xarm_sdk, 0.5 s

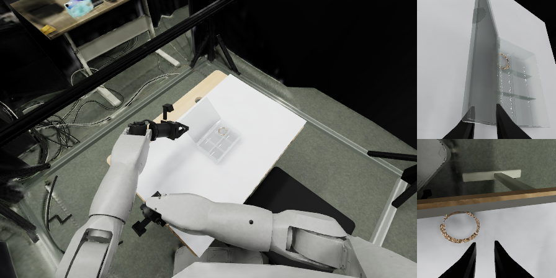R 294 240 46, 13 13 -98, 66 73 18, 18. L 625 176 104, 44 -73 -53, -51 -69 52, 21. Base. Camera 154 60 865, 48 1 -87, 3 -100 0
right.set_servo_cartesian([294.2, 240.2, 46.3, 169.5, 0.6, 137.4])
right.set_gripper_position(172)
left.set_servo_cartesian([624.8, 176.3, 104.4, 135.9, -42.2, -3.7])
left.set_gripper_position(199)
base.move(0.0, 0.0, 0.0)

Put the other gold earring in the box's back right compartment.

right.set_servo_cartesian([293.8, 236.8, 36.2, 169.8, 0.4, 132.6])
right.set_gripper_position(189)
left.set_servo_cartesian([624.7, 176.2, 104.4, 135.9, -42.2, -3.7])
left.set_gripper_position(200)
base.move(-0.4, 0.0, 0.0)
